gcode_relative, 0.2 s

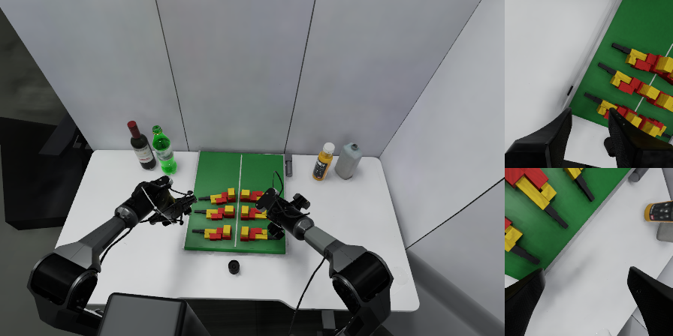R 344 -168 139, 38 -24 -89, 64 -63 44, 92. L 321 173 162, 23 -14 -96, 44 -87 23, 42. Camera -88 -39 1027, 57 0 -82, 4 -100 3

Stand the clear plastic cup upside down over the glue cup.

T1 G91 G1 X-23.7 Y-49.8 Z0.0 A-7.1 B5.2 C5.0 S91.6
T2 G91 G1 X-24.9 Y10.1 Z7.4 A7.2 B-4.4 C-15.3 S42.7
